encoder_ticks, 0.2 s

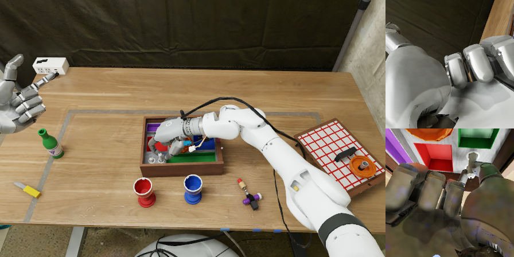R joints -11 -20 -52 -56 -46 49 22, 518 93 68, -12 19 -97, -64 -76 -7, 9, tips -58 -156 223, -56 -173 224, -31 -147 129, -10 -149 125, 9 -156 118. L joints 80 59 -41 -114 -131 45 28, 525 339 441, 53 -75 40, 45 -15 -88, 95, tips -64 112 217, -67 226 217, -20 150 122, 1 151 118, 20 157 110. Camera 26 -13 889, 59 0 -80, -1 -100 0
1919,1820,1456,1410,1525,2609,2296,9,-58,-156,223,-56,-173,224,-31,-147,129,-10,-149,125,9,-156,118,2962,2718,1579,748,553,2557,2371,95,-64,112,217,-67,226,217,-20,150,122,1,151,118,20,157,110

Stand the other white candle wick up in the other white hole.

1921,1828,1447,1433,1509,2614,2275,0,-58,-156,223,-56,-173,224,-31,-147,130,-10,-149,125,9,-156,117,2962,2718,1579,748,553,2557,2371,95,-64,111,217,-67,226,217,-20,150,122,1,151,118,20,157,110
